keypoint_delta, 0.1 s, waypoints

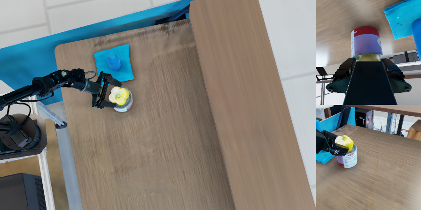R -121 1243 285, 79 59 -14, 24 -9 97, 49. Camera 1318, 0 98 20, 100 0 0

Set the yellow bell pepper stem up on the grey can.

R500500500499500495501499504
